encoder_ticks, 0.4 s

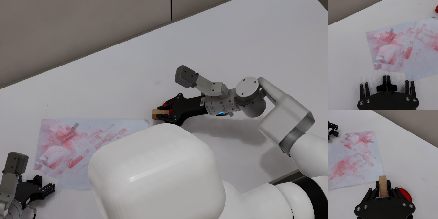R joints 10 47 -22 -88 26 14 45, 482 -170 59, 47 73 -50, 84 -54 1, 17. L joints 4 45 18 -98 -24 19 -23, 455 189 11, 63 -53 -57, -64 -77 0, 0. Camera -239 123 1283, 50 -21 -84, -41 -91 -1
2165,2582,1792,1047,2341,2207,2565,17,2099,2565,2256,932,1779,2269,1781,0

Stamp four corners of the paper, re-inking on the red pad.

2070,2575,1806,904,2344,2275,2442,0,2099,2565,2256,932,1779,2269,1781,0
